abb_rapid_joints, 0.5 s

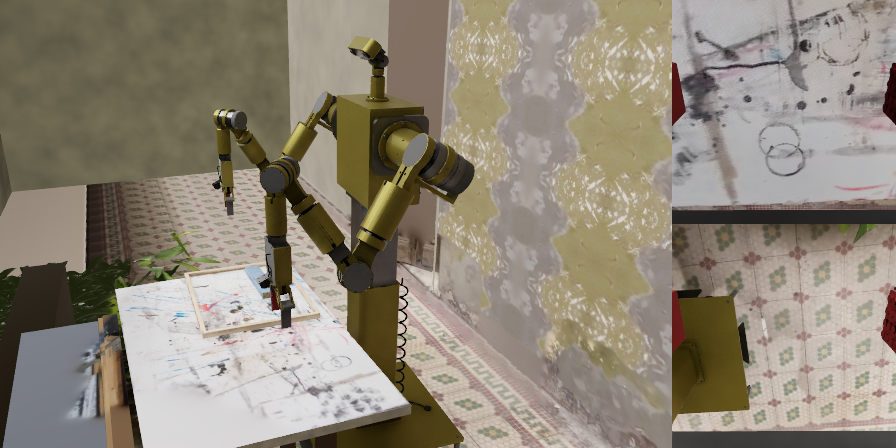R joints -58 84 -111 116 26 -142 -141, 409 -420 153, -2 -2 -100, -5 -100 2, 83. L joints -122 -84 108 -115 -24 143 -34, 410 434 156, -1 1 -100, 3 -100 -1, 83. Torso joints 268. Base. Camera 675 1676 859, -29 -89 -34, -95 31 0
T_ROB_R: MoveAbsJ [-58.2,84.0,-111.3,115.6,25.6,-142.5,-140.9], vmax, fine, tool0;
T_ROB_R: g_MoveTo 83.0;
T_ROB_L: MoveAbsJ [-122.0,-83.9,108.2,-115.5,-23.9,143.2,-33.7], vmax, fine, tool0;
T_ROB_L: g_MoveTo 83.0;
Set_torso [268.0];
Set_base [0.0,0.0,0.0];

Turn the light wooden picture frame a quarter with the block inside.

T_ROB_R: MoveAbsJ [-58.1,87.6,-118.1,111.7,25.5,-138.8,-122.1], vmax, fine, tool0;
Set_base [-0.2,0.0,0.0];
